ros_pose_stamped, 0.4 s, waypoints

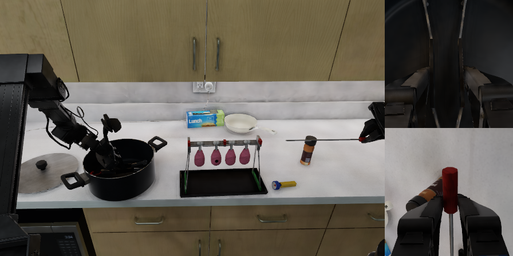R 480 -547 185, 49 5 -87, -87 0 -49, 14. L 528 276 47, 29 -50 -82, -87 -48 -1, 32. Camera -189 44 591, 88 -3 -47, -3 -100 0
right_pose: {position: {x: 0.4804, y: -0.5473, z: 0.1845}, orientation: {x: -0.689, y: 0.678, z: -0.165, w: 0.195}}
right_gripper: {position: 0.0137}
left_pose: {position: {x: 0.5276, y: 0.2759, z: 0.0474}, orientation: {x: 0.821, y: -0.485, z: 0.262, w: 0.149}}
left_gripper: {position: 0.0315}

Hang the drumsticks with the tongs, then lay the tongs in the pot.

right_pose: {position: {x: 0.4803, y: -0.5466, z: 0.1834}, orientation: {x: -0.692, y: 0.676, z: -0.163, w: 0.194}}
right_gripper: {position: 0.0000}
left_pose: {position: {x: 0.5220, y: 0.2768, z: 0.0375}, orientation: {x: 0.821, y: -0.477, z: 0.269, w: 0.164}}
left_gripper: {position: 0.0279}
